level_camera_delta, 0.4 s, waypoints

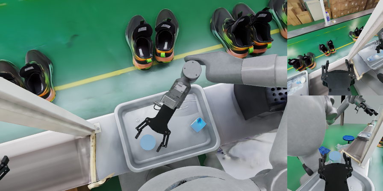R 16 759 23, -52 9 -85, -85 1 53, 70. L -380 602 -29, 6 58 81, 99 3 -10, 70. Camera 942, 0 98 22, 100 0 0

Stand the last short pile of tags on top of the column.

R525463510511488497501
